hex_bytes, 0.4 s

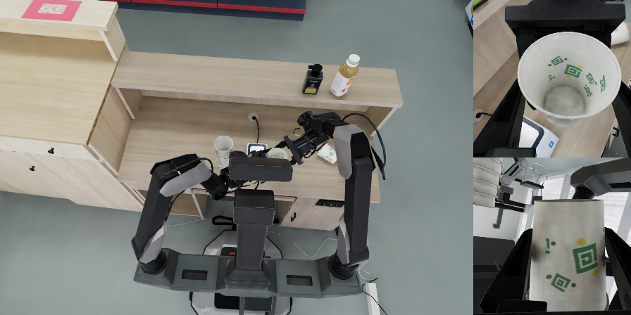R 152 898 451, -81 53 -27, 45 26 -85, 59. L 144 869 439, 84 20 50, 45 24 -86, 66. Camera 1158, 1 89 46, 100 -1 0

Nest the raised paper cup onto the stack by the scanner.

8008008008008008003AC80680680A7E2807806771
